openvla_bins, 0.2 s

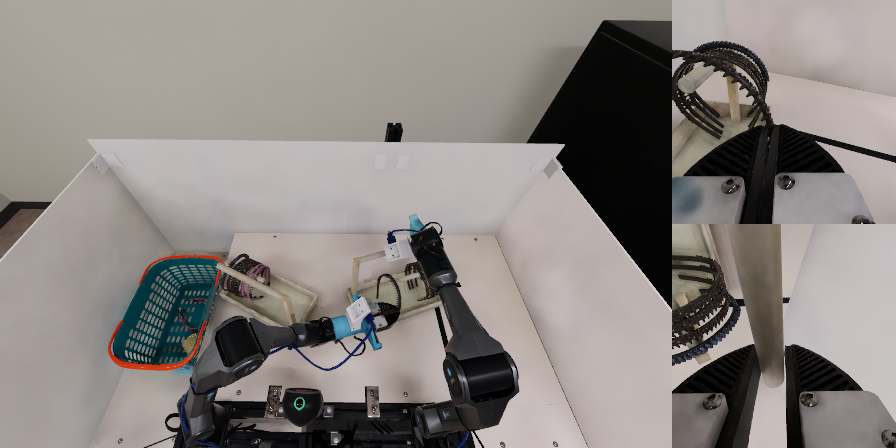R 255 58 838, 25 6 97, -27 -95 13, 17. L 173 261 817, 94 -13 30, 31 69 -66, 2. Camera 923, 1 -64 -77

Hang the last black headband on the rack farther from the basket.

128 128 128 128 128 128 0 130 127 136 129 131 123 0
